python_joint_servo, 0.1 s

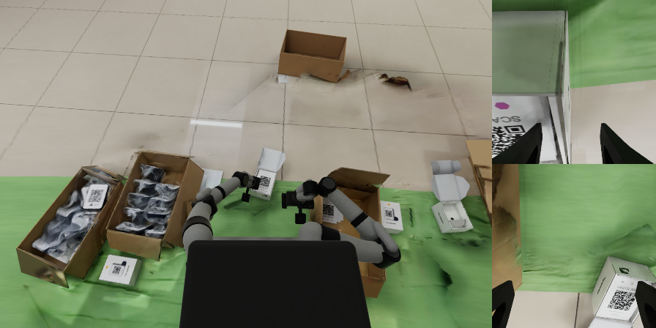R joints -4 74 -6 -142 -22 -50 -92, 306 -181 291, 0 1 -100, 0 100 1, 89. L joints -40 5 -63 -50 -108 -32 -24, 521 16 83, 40 -11 -91, 27 96 0, 42. Camera -112 16 1408, 49 2 -87, 2 -100 -1
right.servo_j([-0.064, 1.293, -0.097, -2.476, -0.392, -0.880, -1.605])
right.gripper.move(0.089)
left.servo_j([-0.696, 0.080, -1.104, -0.865, -1.890, -0.561, -0.414])
left.gripper.move(0.042)

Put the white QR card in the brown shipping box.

left.gripper.move(0.030)
